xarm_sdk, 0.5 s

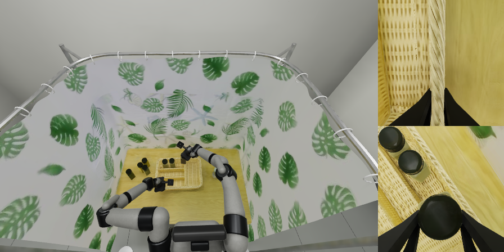R 552 46 202, 28 41 -87, 82 -58 -1, 43. L 354 209 69, -1 -26 -97, -100 2 1, 13. Camera -66 33 1265, 65 -3 -76, -5 -100 -1
right.set_servo_cartesian([551.5, 45.8, 201.7, -179.7, -30.0, 54.7])
right.set_gripper_position(410)
left.set_servo_cartesian([353.5, 209.4, 68.6, 179.5, -15.2, -90.9])
left.set_gripper_position(120)

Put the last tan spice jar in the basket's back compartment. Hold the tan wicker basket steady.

right.set_servo_cartesian([552.3, 74.4, 199.9, -179.5, -29.9, 59.0])
right.set_gripper_position(0)
left.set_servo_cartesian([353.6, 209.4, 68.5, 179.5, -15.2, -90.9])
left.set_gripper_position(0)
